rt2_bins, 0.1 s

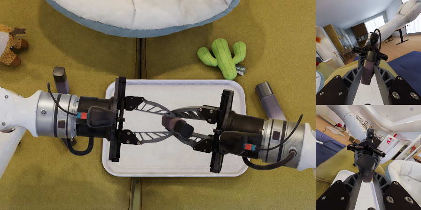R 442 -131 147, 31 94 -15, 80 -17 58, 24. L 434 -114 163, -11 -99 -11, -91 14 -38, 25. Camera 117 -82 895, 44 -2 -90, -5 -100 0

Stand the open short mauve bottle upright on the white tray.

0 128 128 128 128 128 128 224 127 127 128 128 130 128 126
